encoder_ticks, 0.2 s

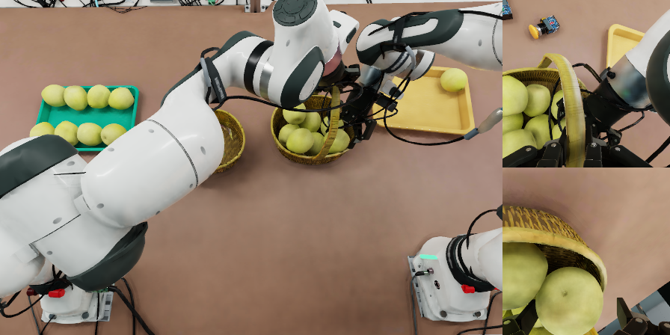R joints 19 22 2 -123 37 110 58, 348 -238 88, -61 37 -70, -75 -56 35, 88. L joints 82 -45 -128 -80 -50 132 -37, 406 -192 272, 19 -42 -89, -4 -91 42, 21. Camera -53 20 938, 35 1 -94, -1 -100 -1
2259,2300,2075,647,2468,3297,2711,88,2986,1531,595,1140,1484,3555,1632,21

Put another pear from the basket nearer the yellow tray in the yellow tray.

2253,2321,2083,654,2494,3300,2686,89,2986,1531,595,1140,1484,3555,1632,0
